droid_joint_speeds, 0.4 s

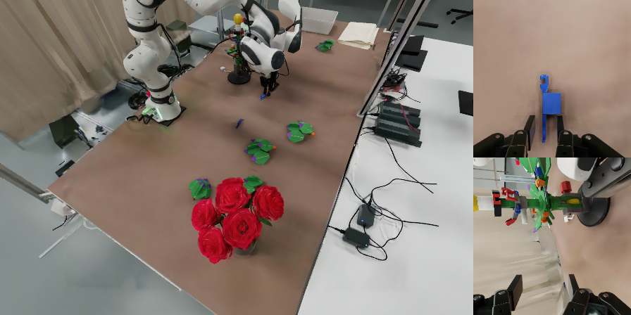R joints 4 13 12 -118 41 81 -52, 310 -232 268, -78 46 -43, 35 -24 -90, 59. L joints -20 66 -49 -77 50 128 31, 431 -98 18, -3 -16 -99, -95 30 -2, 28. Camera 859 -1159 866, -32 51 -80, 86 50 -3

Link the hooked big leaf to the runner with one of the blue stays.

[0.00, -0.01, 0.00, -0.01, 0.00, 0.00, 0.00, 0.32, 0.00, -0.01, 0.00, -0.01, -0.01, 0.01, 0.00, 0.71]
